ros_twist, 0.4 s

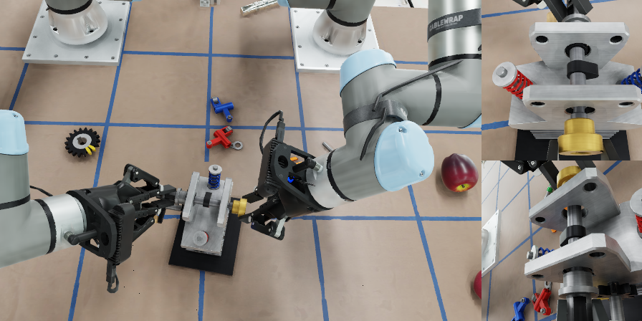R 578 -69 164, -46 67 -58, 69 -13 -71, 20. L 601 77 164, -11 -56 -82, -98 18 1, 34. Camera 866 18 799, -50 6 -87, 2 100 6

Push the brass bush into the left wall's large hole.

right_twist: {linear: {x: 0.003, y: 0.019, z: 0.000}, angular: {x: -0.02, y: -0.01, z: 0.02}}
right_gripper: {position: 0.008}
left_twist: {linear: {x: -0.006, y: -0.019, z: -0.005}, angular: {x: 0.00, y: 0.00, z: 0.00}}
left_gripper: {position: 0.022}
